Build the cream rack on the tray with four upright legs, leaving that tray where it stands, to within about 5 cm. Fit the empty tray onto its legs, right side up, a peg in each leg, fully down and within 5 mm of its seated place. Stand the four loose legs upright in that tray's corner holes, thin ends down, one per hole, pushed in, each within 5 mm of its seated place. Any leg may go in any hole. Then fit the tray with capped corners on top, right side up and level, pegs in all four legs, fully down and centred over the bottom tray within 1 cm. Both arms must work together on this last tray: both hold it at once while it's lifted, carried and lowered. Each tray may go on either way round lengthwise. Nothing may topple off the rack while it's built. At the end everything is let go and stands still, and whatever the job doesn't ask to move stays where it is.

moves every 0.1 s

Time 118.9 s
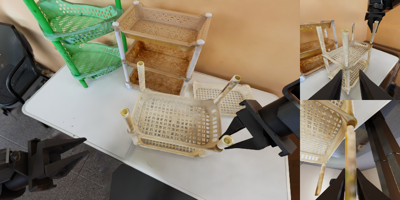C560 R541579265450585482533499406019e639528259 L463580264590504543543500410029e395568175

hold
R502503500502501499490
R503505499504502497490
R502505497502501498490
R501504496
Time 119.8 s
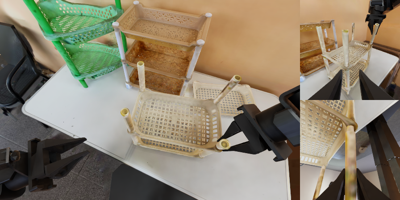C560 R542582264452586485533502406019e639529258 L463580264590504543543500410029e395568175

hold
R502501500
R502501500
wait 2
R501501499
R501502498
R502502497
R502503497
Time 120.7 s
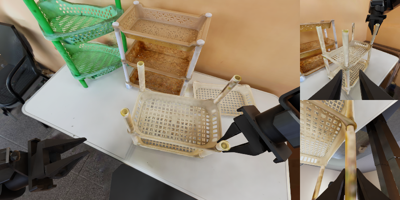C560 R541582263452586485533502406019e639529258 L463580264590504543543500410029e395568175

R501502497
R499503497
R498503497
R497502498
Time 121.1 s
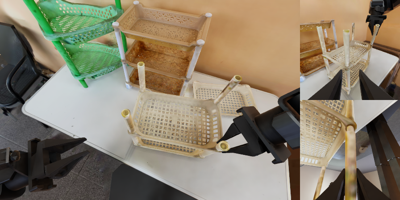C560 R541583263452586486532502405019e639530258 L463580264590504543543500410029e395568175

R498501498
R498501498
R498501498
R498501499
R499501499
R499500498
R499500498
R499500499
hold
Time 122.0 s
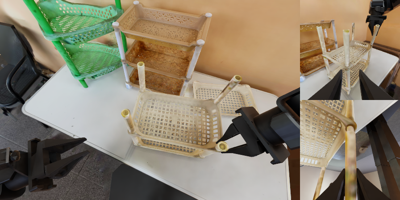C560 R541583263452587486532502405019e639530258 L463580264590504543543500410029e395568175

R502500500498500505490
R506500501496500510490
R514501508495503511490
R517502513496504511490
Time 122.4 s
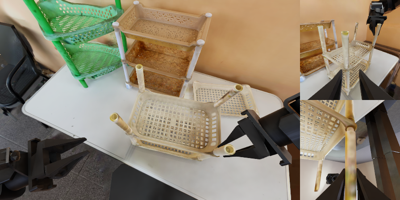C560 R542582261439576478535501406018e641529253 L463580264590504543543500410029e395568175

R516502513496504510490
R515502512497504508490
R513502511498503506490
R512500510498503506490e504502485
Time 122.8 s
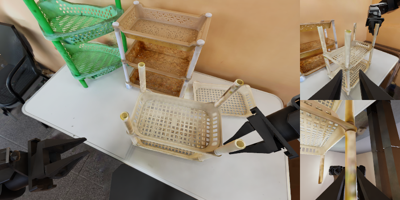C560 R545583263429566474534500406018e644527247 L463580264590504543543500410029e395568175

R511500510499503507490e504504485
R511500511498503507490
R510499510499502504490
R508500510501503501490
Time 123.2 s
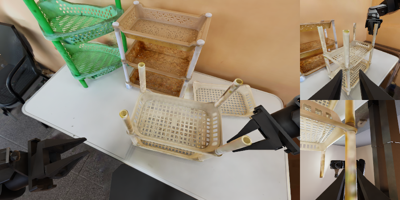C560 R547583264423558472534499406018e644529244 L463580264590504543543500410029e395568175

R506499507502502499490
R505499506
R504499507
R504498507
R504498507
